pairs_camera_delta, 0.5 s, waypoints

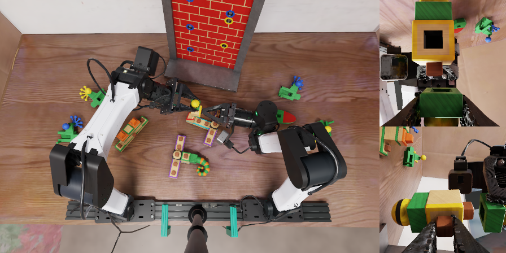R 52 -48 765, -98 -19 9, -6 -18 -98, 13. L 12 -68 715, 85 22 47, 17 -97 14, 28. Camera 873, -1 -34 -94

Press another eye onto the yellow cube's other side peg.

R: position x=+2 y=+0 z=+1 grip=-13 | L: position x=+4 y=+5 z=+3 rotation rx=-1.6 ry=+1.2 rz=+0.5 grip=-11
